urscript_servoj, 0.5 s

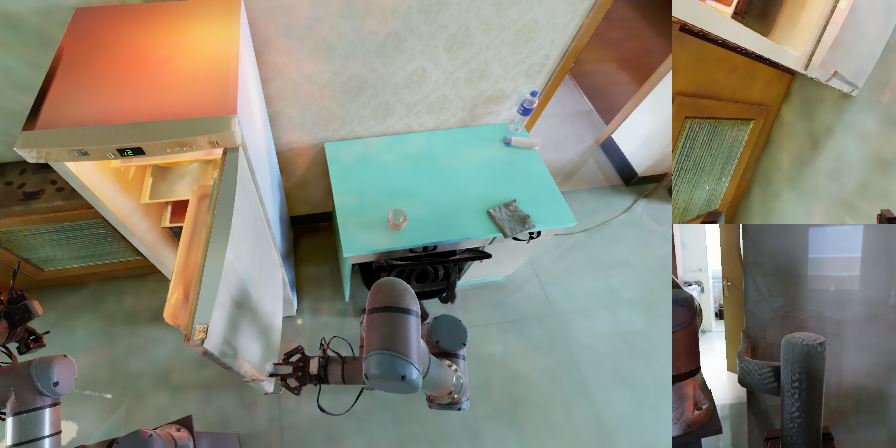R joints 154 -61 149 -253 -87 -180, 84 69 189, 37 89 -26, 92 -38 0, 24. L joints 83 -126 113 -104 -83 -108, 360 571 424, 46 8 -88, -86 -21 -47, 87. Camera -138 -43 1331, 47 -17 -86, -35 -94 0
servoj([2.6960, -1.0618, 2.5967, -4.4184, -1.5185, -3.1435]) # right
rq_move(185) # right
servoj([1.4417, -2.1926, 1.9688, -1.8150, -1.4480, -1.8890]) # left
rq_move(1) # left

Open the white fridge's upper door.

servoj([2.6852, -1.0740, 2.6212, -4.4329, -1.5019, -3.1476]) # right
rq_move(254) # right
servoj([1.4357, -2.1921, 1.9679, -1.8107, -1.4404, -1.9135]) # left
